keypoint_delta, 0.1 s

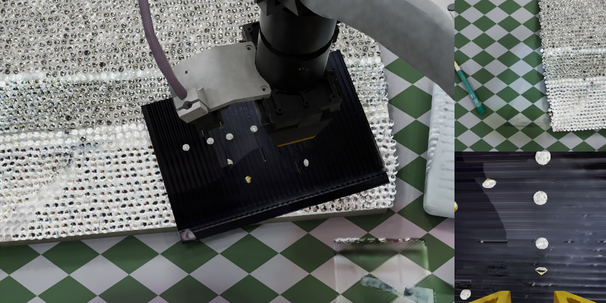R 39 657 305, -4 100 -7, -29 5 96, 21. L -273 399 260, -2 89 46, 100 1 2, 94. Camera 718, -1 93 38, 100 1 0

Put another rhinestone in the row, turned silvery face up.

R494499499505502515507499506 L500500500500500500500500500
